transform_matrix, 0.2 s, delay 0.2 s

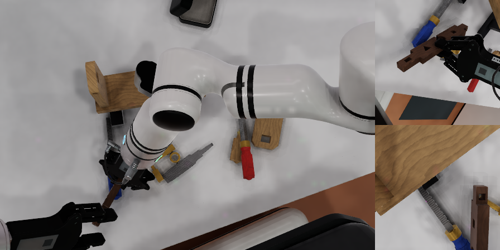R 271 122 52, -9 38 -92, -78 -60 -17, 12. L 204 159 198, -20 -73 -66, 45 -66 59, 42. Camera 163 46 923, 17 -7 -98, -41 -91 0
right matrix: 0.613 -0.785 -0.088 0.271 -0.707 -0.596 0.381 0.122 -0.351 -0.171 -0.921 0.052; gripper: 0.012
left matrix: 0.869 0.452 -0.202 0.204 0.178 -0.664 -0.726 0.159 -0.462 0.595 -0.658 0.198; gripper: 0.042

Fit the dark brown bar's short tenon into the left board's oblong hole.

right matrix: 0.614 -0.784 -0.090 0.271 -0.707 -0.597 0.379 0.122 -0.352 -0.169 -0.921 0.076; gripper: 0.000
left matrix: 0.869 0.453 -0.201 0.205 0.178 -0.664 -0.726 0.159 -0.462 0.595 -0.658 0.198; gripper: 0.043
